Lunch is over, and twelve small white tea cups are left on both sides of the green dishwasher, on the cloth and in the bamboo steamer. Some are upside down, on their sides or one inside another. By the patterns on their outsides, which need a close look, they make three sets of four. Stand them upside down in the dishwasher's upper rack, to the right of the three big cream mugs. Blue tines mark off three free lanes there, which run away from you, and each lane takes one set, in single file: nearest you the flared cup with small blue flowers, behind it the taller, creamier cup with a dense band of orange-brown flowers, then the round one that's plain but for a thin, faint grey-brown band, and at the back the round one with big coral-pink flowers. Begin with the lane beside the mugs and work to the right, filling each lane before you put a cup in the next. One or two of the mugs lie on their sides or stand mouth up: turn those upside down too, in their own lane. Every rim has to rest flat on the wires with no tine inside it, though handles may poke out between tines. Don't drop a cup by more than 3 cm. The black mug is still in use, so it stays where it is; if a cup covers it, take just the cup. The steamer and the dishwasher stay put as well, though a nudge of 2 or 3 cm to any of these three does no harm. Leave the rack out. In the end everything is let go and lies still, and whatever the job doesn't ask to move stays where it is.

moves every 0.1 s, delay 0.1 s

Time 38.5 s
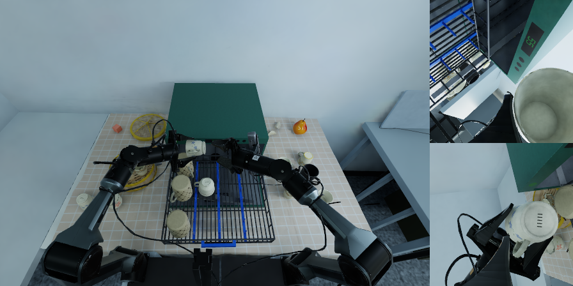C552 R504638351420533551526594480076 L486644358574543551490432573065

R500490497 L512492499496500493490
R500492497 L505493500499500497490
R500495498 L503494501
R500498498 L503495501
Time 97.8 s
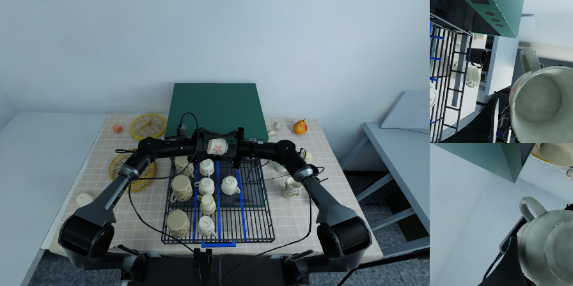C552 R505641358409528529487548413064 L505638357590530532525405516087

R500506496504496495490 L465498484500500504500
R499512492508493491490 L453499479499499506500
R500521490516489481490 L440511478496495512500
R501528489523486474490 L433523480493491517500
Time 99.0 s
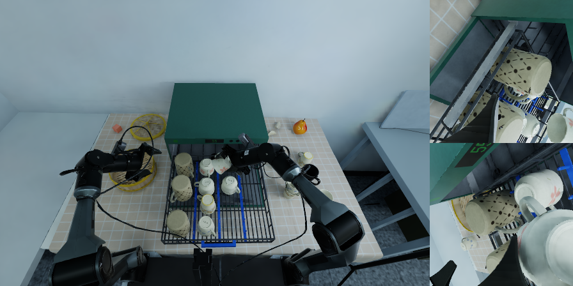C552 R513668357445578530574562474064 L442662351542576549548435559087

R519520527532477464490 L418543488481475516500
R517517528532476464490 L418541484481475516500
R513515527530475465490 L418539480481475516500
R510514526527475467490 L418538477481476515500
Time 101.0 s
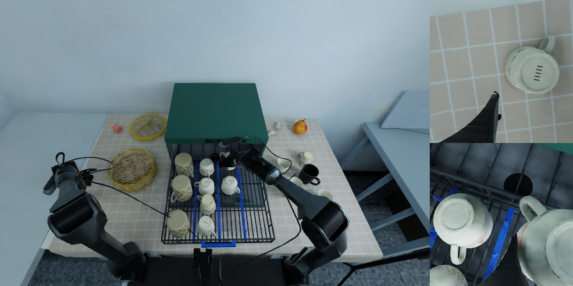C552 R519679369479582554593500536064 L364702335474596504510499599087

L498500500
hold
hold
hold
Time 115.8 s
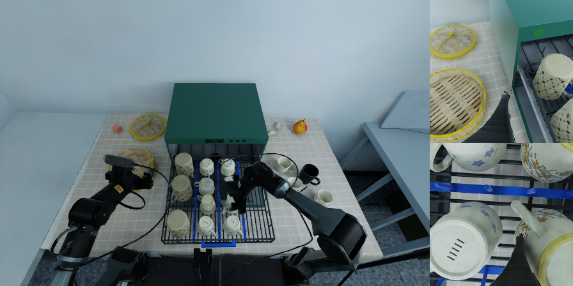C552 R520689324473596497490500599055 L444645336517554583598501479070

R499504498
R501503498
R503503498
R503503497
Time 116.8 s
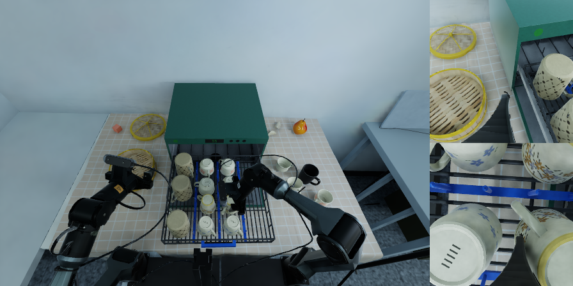C552 R519690324473596497489500599055 L444645336517554583598501479070

R501500499500500499514
R501500499500500499512
R501500500500500499508
hold
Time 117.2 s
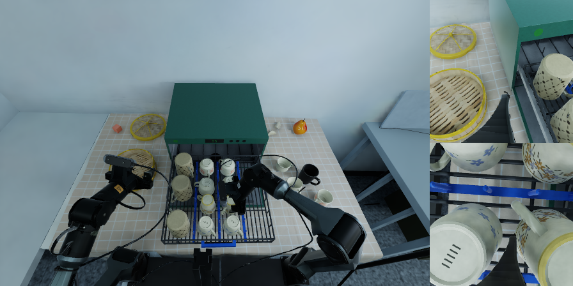C552 R519690324473596497489500599066 L444645336517554583598501479070

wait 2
R506490503502500500500
R510479506503501500500
R519465507505506502500
R527455508507510503500
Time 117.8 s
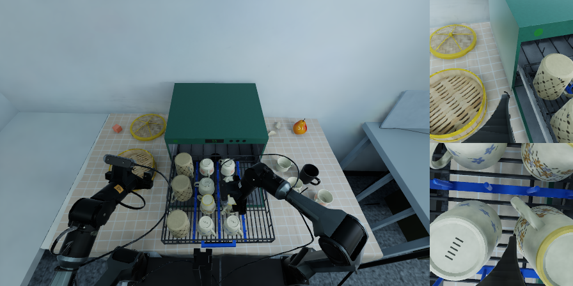C552 R521687324472596499489498599066 L444645336517554583598501479070

R544460508507522502500
R557469509506533501500
R565482515506543501500
R567492519505549501500
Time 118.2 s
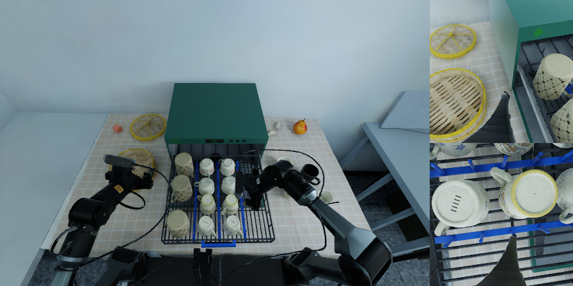C552 R535675326472595513514491599066 L444645336517554583598501479070

R566499522505551502500
R564503524506552502500
R563507524507552503500
R563510524508552503500
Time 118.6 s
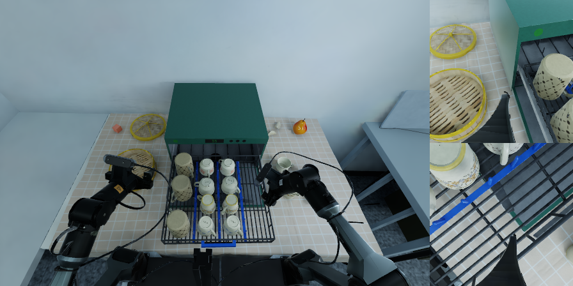C552 R559675332486594532570487570066 L444645336517554583598501479070

R564512524509552504500
R565514524510552504500
R561519526510549505500
R557524527509546506500
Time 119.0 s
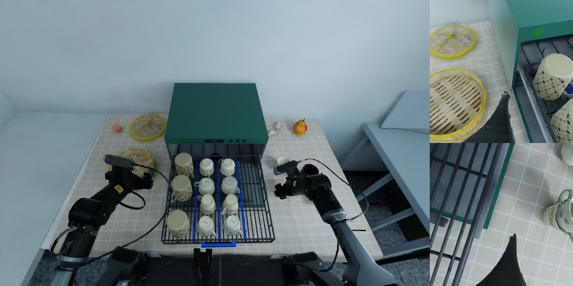C552 R577680338502591541595486526066 L444645336517554583598501479070

R544522523508535505500
R533520519506525504500
R519511512504514502500
R511505508502507501500
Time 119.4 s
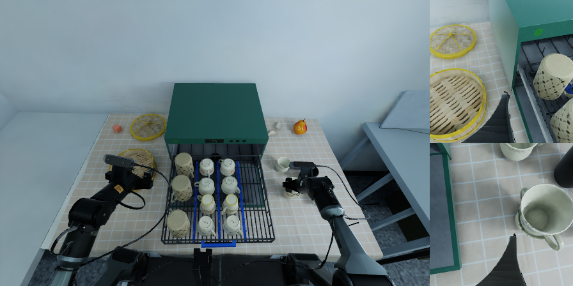C552 R591687344515588545599491486066 L444645336517554583598501479070

R505502505
R504502503
R503501503
R503501504
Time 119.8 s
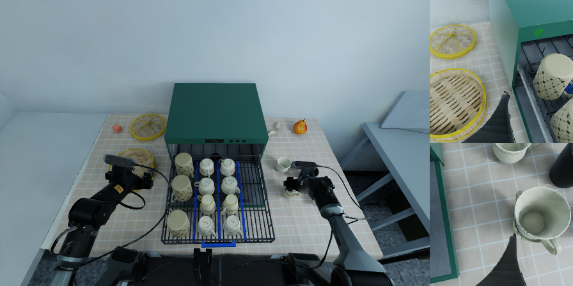C552 R591687344515588545598491484066 L444645336517554583598501479070

R503501503
R502500502
hold
hold
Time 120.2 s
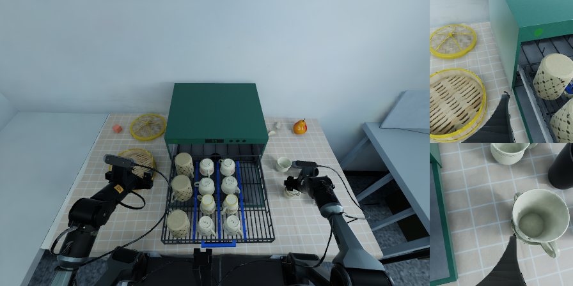C552 R592688344516588545598491484066 L444645336517554583598501479070

hold
R500507504501500501525
R500514508500500502525
R503527514500499501514
R506537517499498500500
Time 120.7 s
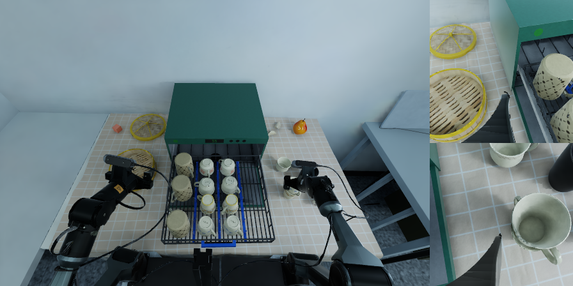C552 R593691347516588545598491483091 L444645336517554583598501479070

R506537516
R505532514
R503521510
R502513506
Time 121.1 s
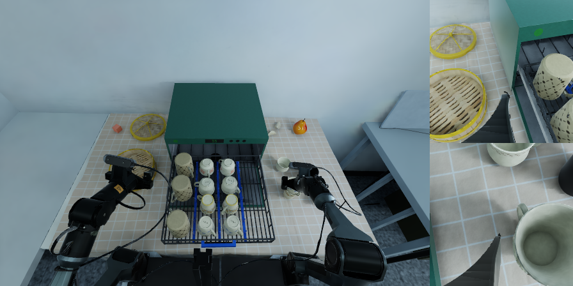C552 R595701352515588545598492484091 L444645336517554583598501479070

R501507502
R500504500
R500503498
R500502498
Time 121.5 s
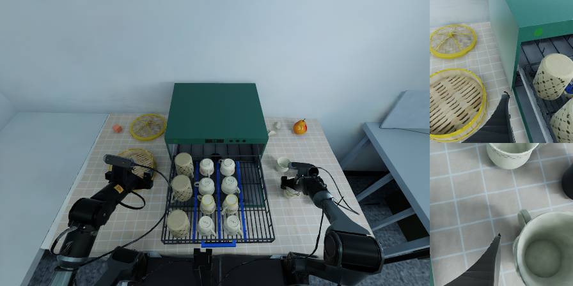C552 R595703353515588546598491485091 L444645336517554583598501479070

R499502498
R499502498
R499502498
R499501498
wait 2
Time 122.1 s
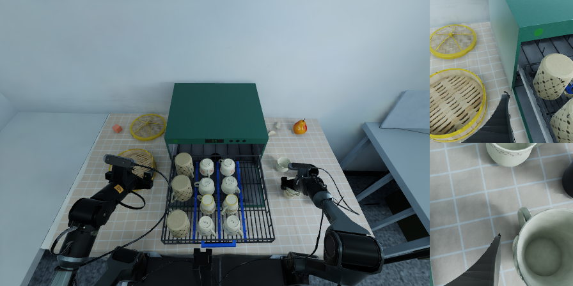C552 R595704353515588545598491485091 L444645336517554583598501479070

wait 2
R500500500500500500463 L512499501496503494520
R500500500500500500463 L525497503493505489520
R500500500500500500477 L546489504490509479511
R500500500500500500490 L562482504489512470500
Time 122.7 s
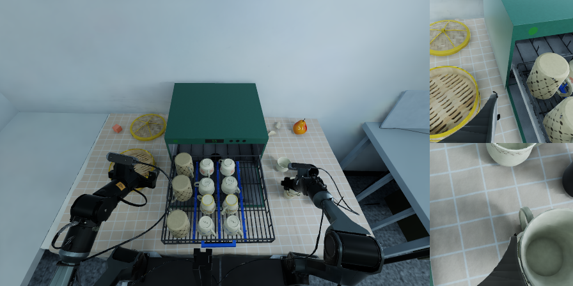C552 R595704353515588545598491485065 L449645337524557579597492476089

R499490501501501500490 L574479502485513463500
R499480501502501501490 L581478500481514460500
R491467497503504505490 L583481497477514459500
R482456495506506510490 L583483494474514460500
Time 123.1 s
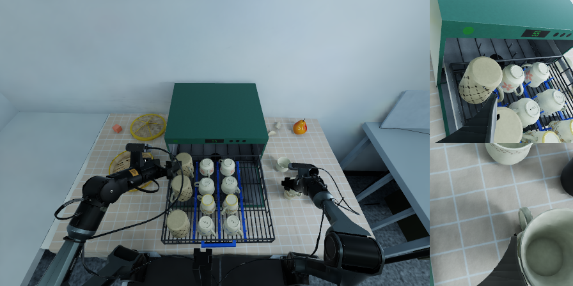C552 R595701352515588544598492483065 L474640338557554562581450469089

R466448491510512521490 L580484492471512461500
R454444488513517530490 L577483492469511461500
R443444487514519539490 L566482493469507464500
R436444487514520544490 L556480495470505466500
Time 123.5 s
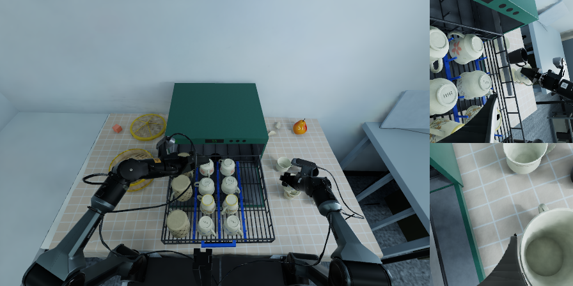C552 R582686348500585553593519469065 L498638337582544536551415487089

R433444490512518548490 L541485497476502474500
R432442491510517550490 L530490498482501482500
R434442489506514551490 L517493497490501490500
R435441488503512552490 L509495497496501494500
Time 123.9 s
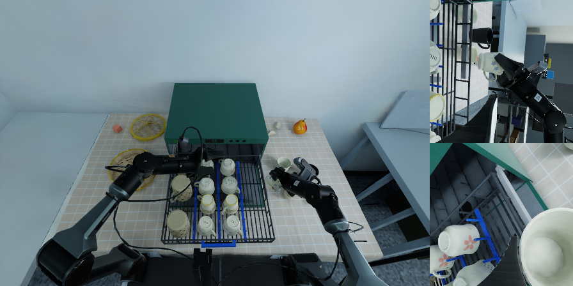C552 R563673345475573563568560458065 L508636337590533527532406507089

R439441487499510553490 L505495496499501497500
R442441486495509553490 L504495496
R446444488490508552490 L503496496
R449446491486508551490 L502496496
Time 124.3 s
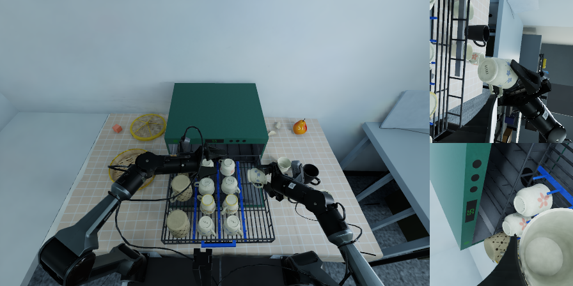C552 R541657340444552565516583447065 L509636337591532526530405510089

R457452497484508547490 L502497497
R463457501482509544490 L502497497
R473468505484508534490 L501497498
R480476507487506526490 L500498499
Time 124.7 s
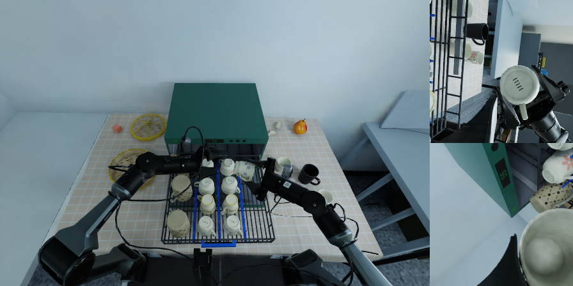C552 R528646338430533563473570434065 L510636336592531525529405510089

R489484506493504515490
R494487505497502508490
R498488503500502505490
R498489503501501503490
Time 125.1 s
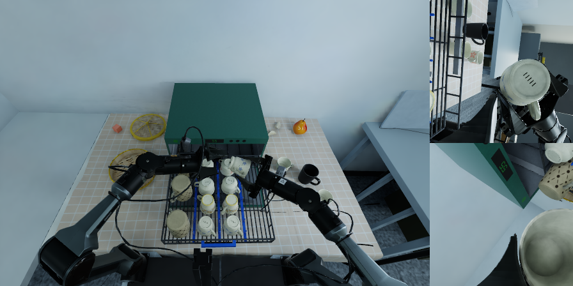C552 R526645340428531563465561429065 L510636336592531525529405510089

R499489503501501503490
R499490502
R499491502
R500494501
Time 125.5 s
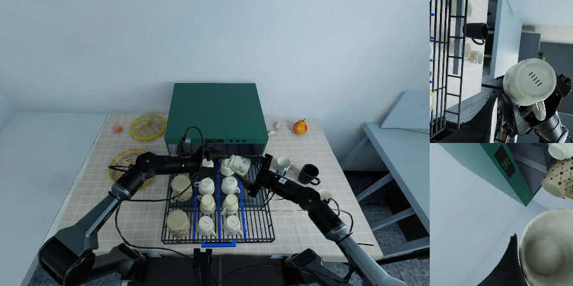C552 R525644340428529563464561430065 L510635336592531525529405510089

R500497501
hold
hold
hold
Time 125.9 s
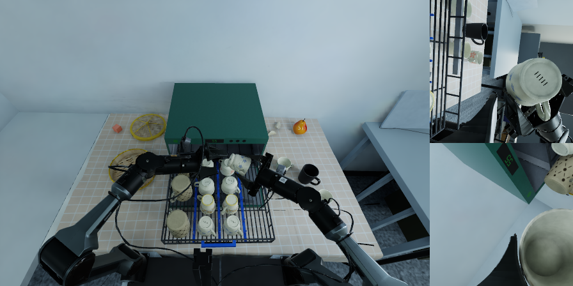C552 R525643340428528563462561430065 L510635336592531525529405510089

hold
L506500501501501501500
L512499503503502501500
L525503506502502501500
L534509509500502500500
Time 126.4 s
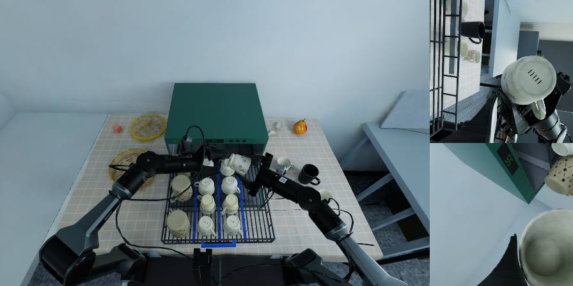C552 R525643340428528563463561430065 L512634336592530524529405507089

L534512511
L530512512
L521512509499498501500
L514513507
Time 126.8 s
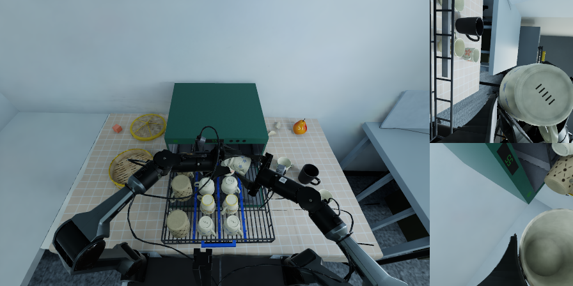C552 R525643340428528563463561430065 L523637338593530522529405507089

L508510505
L504508504
L502507503
L502507502
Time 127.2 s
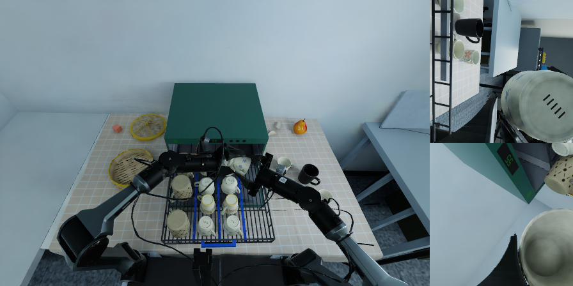C552 R525643340428528563463561430065 L524638338593530523529405507089

L502507502
L502507502
L501507502
L500505501
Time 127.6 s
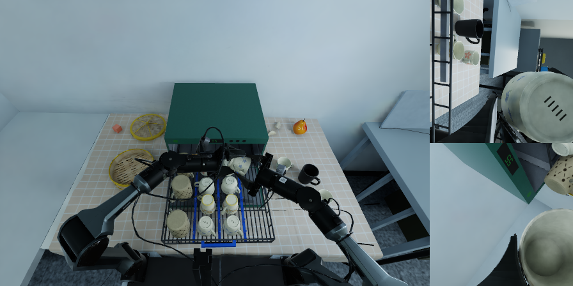C552 R525643340428528563463561430065 L525638339593530523529405507089

L500503501
hold
hold
L500500500499500500460
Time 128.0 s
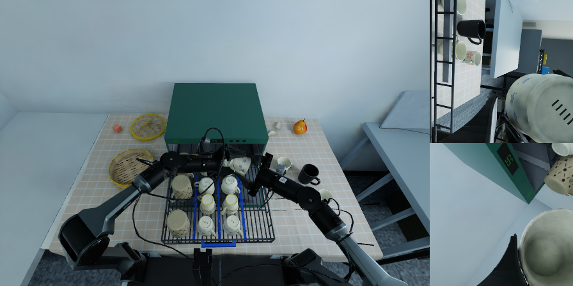C552 R525643340428528563463561430065 L525639339592531523530405508089

L500500500499500500460
L500500500499500500469
L500499499500500500487
L500499499500500500487
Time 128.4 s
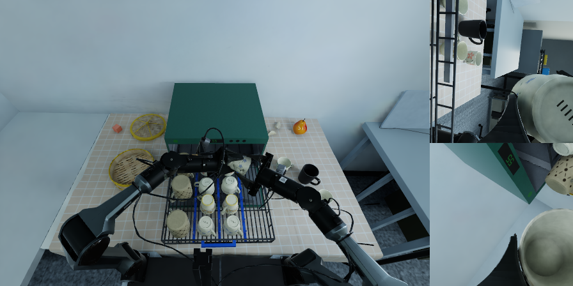C552 R525642341428528564462561431065 L525640339592531523530405509058

L500498499500501500487
hold
hold
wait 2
R500501499500500499522
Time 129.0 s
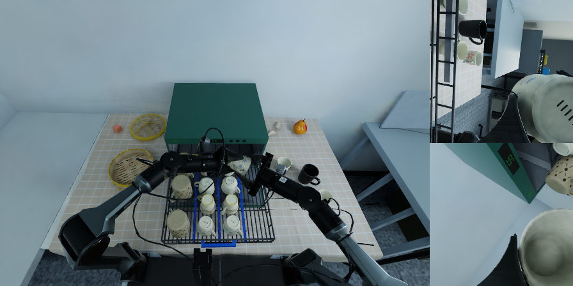C552 R525642341428528564462561431065 L525640339592531523530405509058

R500501499500500499522
R500500500500500499515
L500498501
L499498501
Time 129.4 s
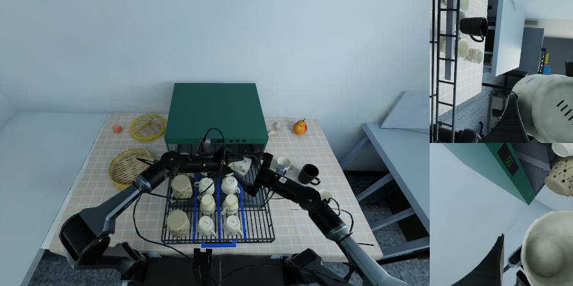C552 R525643340428528564463561430085 L525640339592532522531405509058

L499498501
hold
R506500494
R513501489500499499500
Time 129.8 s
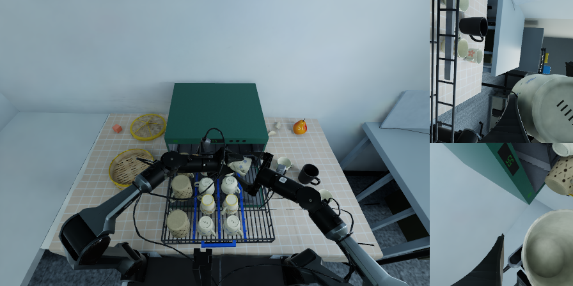C552 R525642340428528563463561430086 L525640339592532522531405509058

R524500482501500496500
R533501477502500493500
R542507483506502483500 L504500494505504502490
R548515491508503474500 L508500488509509505490
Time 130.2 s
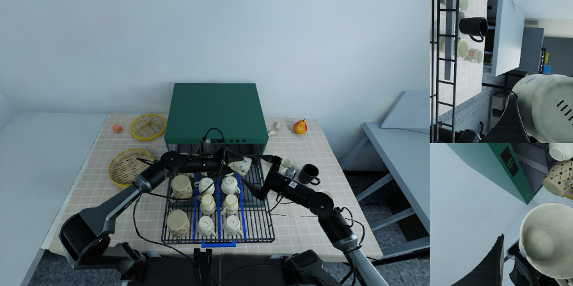C552 R533641336430530565465564432086 L525640339592532522531405508058

R556532505507504464500 L516502479518517510490
R562542515505504457500 L523505471524524513490
R567547518501504456500 L527513465529529516490
R570546518498503457500 L527517464532531517490
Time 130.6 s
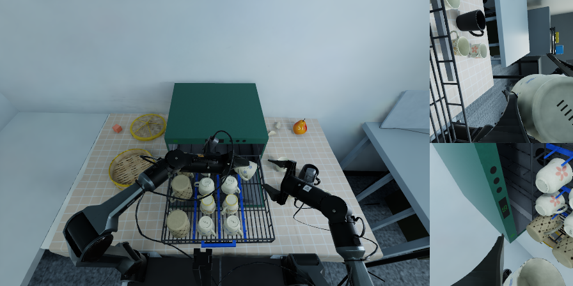C552 R554652337452552571493578438086 L531640331592537510539411478058

R573546515493502459500 L525524465533532518490
R574544512490501461500 L523528467533532518490
R576542508488500463500 L521533468533533517490
R578540506487499464500 L519535469532534517490
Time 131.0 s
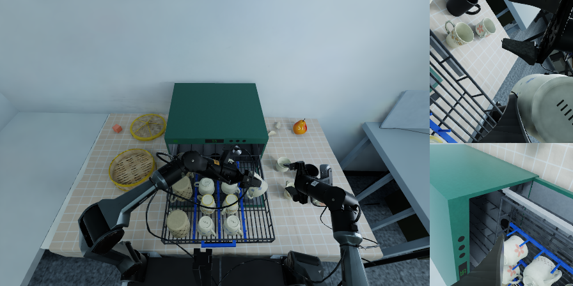C552 R578666341482574565523568430086 L539647320585553494536434434058

R578539501485497466500 L516538470532534517490
R578539498482495468500 L514540471531535517490
R577540496480492470500 L512543474531535516490
R576541495479489472500 L512545476531535516490
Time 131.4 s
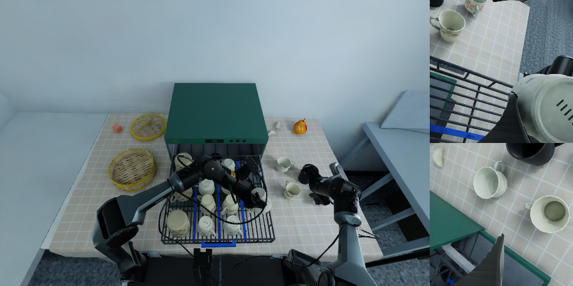C552 R602681340507588547545539420086 L543659311570570485512468406058

R568542496479486476500 L511546477528534515490
R561543497479485479500 L510546477526533514490
R546535499484487485500 L506538481519527511490
R535527500488489489500 L503530485514520509490
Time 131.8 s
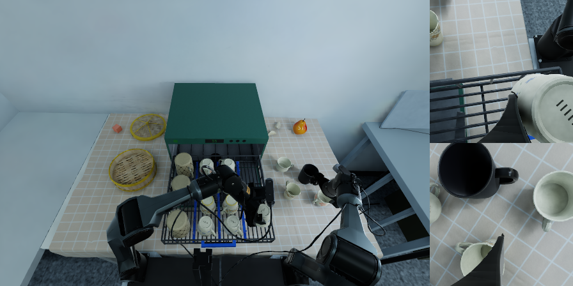C552 R621695338522594526562507422086 L546673303553583484478495403058

R521514500494493494500 L501517492508511506490
R512506501498497497500 L500508496504505503490
R506501501 L499503499
R504500501 L499502499
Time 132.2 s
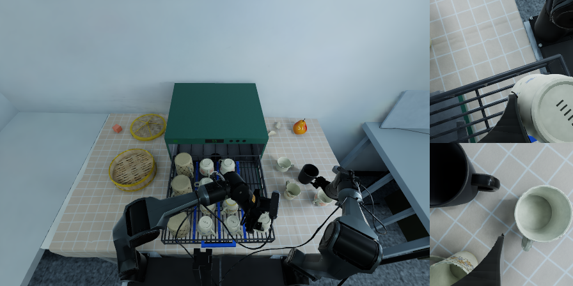C552 R625698338524594523567501425086 L547677302549586485469500405058

R504500500 L499502499
R504500500 L499502499
R503500500 L499502498
L499502498
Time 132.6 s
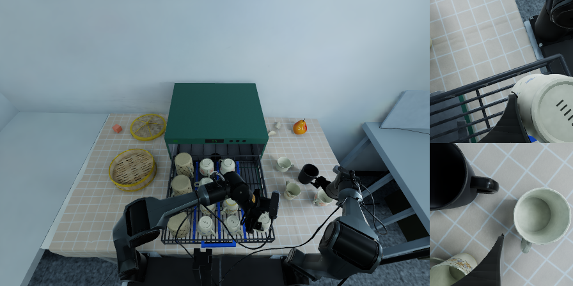C552 R626698338525594523567501425086 L546677302549586485469501405058

L500502498
hold
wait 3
R501511500499500500507 L499508503499501500490
R502521500498500501507 L499515506498502499490
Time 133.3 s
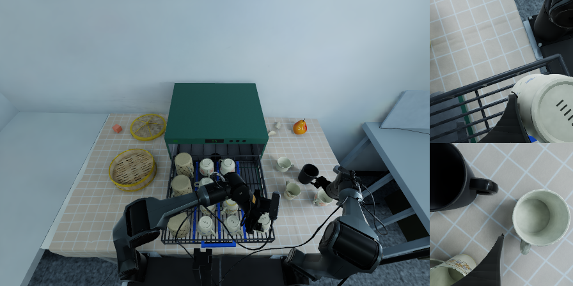C552 R627698339525594523567500426089 L546677301548586485468501405058

R505534502 L500524507498504499490
R506543504 L501528506499506498490
R507541505 L502527505500504498490
R507535505 L503523504
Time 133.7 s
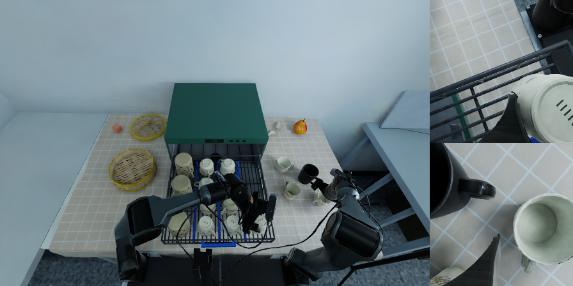C552 R629708340524595522568500426092 L545685302546587481463499407058

R506522505501502500500 L504514500500501498490
R505512506 L503507498501502499490
R502505503 L503502498
R501502501 L503500498
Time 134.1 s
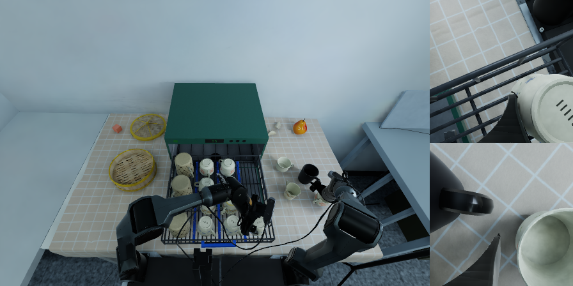C552 R631715342525594522567499426092 L545690302546587480461499408058

L502500500
L502500501
L502500501
hold
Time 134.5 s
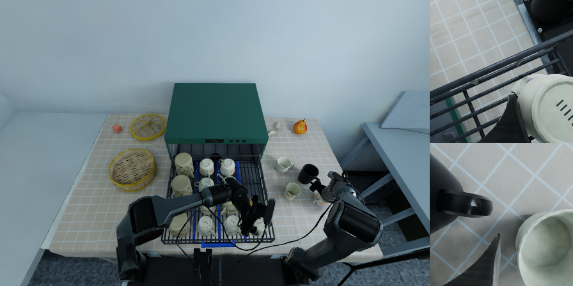C552 R631716342525594522567499426092 L545690301546587480460500408058

hold
hold
hold
hold
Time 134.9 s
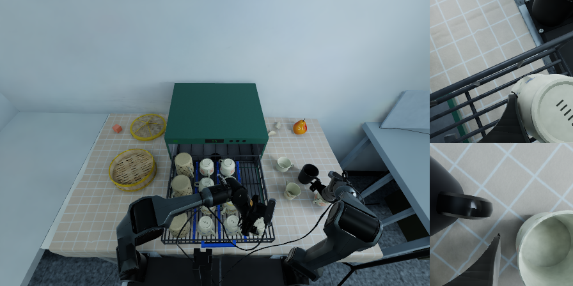C552 R631716342525594522567500425092 L546690302546587480460500408058

hold
R500500499501500499464 L500500500499500500514
R500500499501500499464 L500500500499500500512
R499500499500500499477 L500500500500500500508
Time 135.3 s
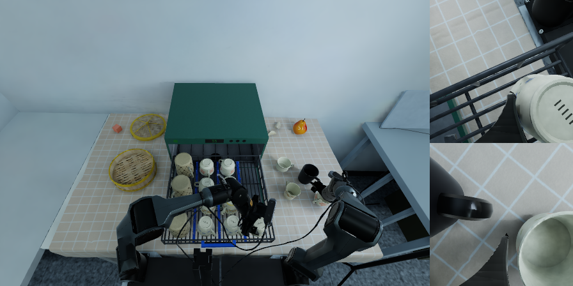C552 R631716343525594522566500425073 L546690302546586480460500408065

R498501498499500500490
R498501498499500500490
R498501498500499500490
R498501499 L494489505501500499500
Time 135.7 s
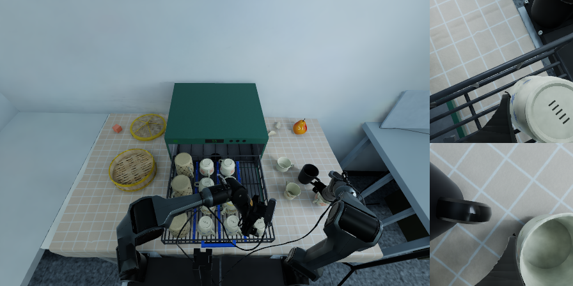C552 R632715343526594523566500425067 L546690301547586480460500408069

R498501499 L490478509
R497493498500500501490 L483465510498497498500
R496485498500501502490 L478457509495494498500
R489470499502501502490 L475460509488484499500
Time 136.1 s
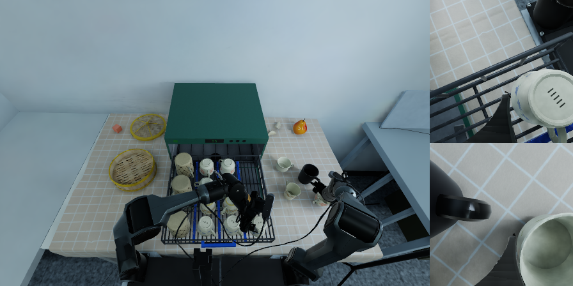C552 R631715341525594522566500425067 L542682305549585480463500407069

R483456502505500503490 L475466509481476500500
R469446501509499505490 L480471513475467498500
R457444498512499508490 L483475516472463497500
R444446497515497511490 L484476516469461496500
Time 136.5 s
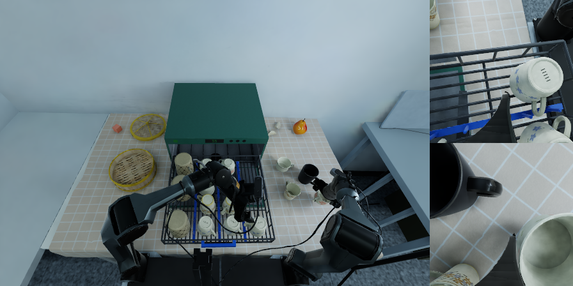C552 R623701340521594528565507425067 L536671310557580479493479402069

R437449498517496513490 L485475516468461495500
R431453500518492515490 L485474516467462495500
R429455503519490516490 L485474516467462494500
R427456504519488517490 L484474517466463494500
